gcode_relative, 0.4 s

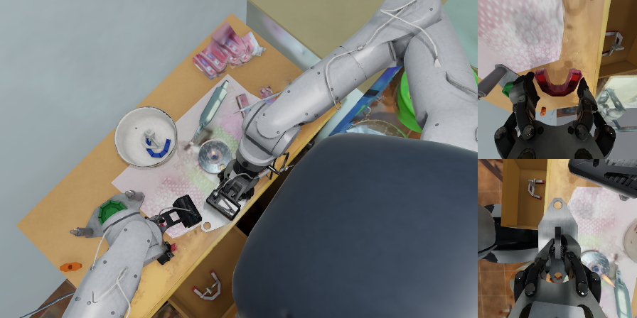R 272 -25 181, 0 64 -77, 100 -1 0, 11. L 341 148 154, -2 0 -100, -93 36 2, 75. Camera 198 25 1087, 12 -16 -98, -80 -59 0

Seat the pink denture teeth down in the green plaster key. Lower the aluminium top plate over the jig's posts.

T1 G91 G1 X0.0 Y0.3 Z0.2 A-0.1 B0.1 C0.0 S0.0
T2 G91 G1 X33.4 Y6.1 Z28.1 A0.0 B-0.5 C-9.6 S34.2
